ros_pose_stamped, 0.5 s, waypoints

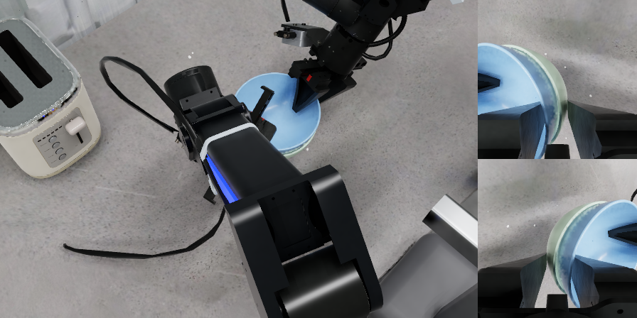R 304 -64 151, 9 54 -84, 18 82 54, 25. L 305 43 152, 6 -49 -87, -14 86 -50, 21. Camera 41 347 943, 31 -31 -90, -71 -70 0
right_pose: {position: {x: 0.3045, y: -0.0636, z: 0.1508}, orientation: {x: 0.097, y: 0.954, z: 0.284, w: 0.017}}
right_gripper: {position: 0.0250}
left_pose: {position: {x: 0.3052, y: 0.0433, z: 0.1525}, orientation: {x: -0.078, y: 0.963, z: -0.258, w: 0.010}}
left_gripper: {position: 0.0214}

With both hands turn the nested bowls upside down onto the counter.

right_pose: {position: {x: 0.3052, y: -0.0643, z: 0.1506}, orientation: {x: 0.092, y: 0.955, z: 0.282, w: 0.020}}
right_gripper: {position: 0.0496}
left_pose: {position: {x: 0.3052, y: 0.0416, z: 0.1534}, orientation: {x: -0.077, y: 0.962, z: -0.262, w: 0.011}}
left_gripper: {position: 0.0000}
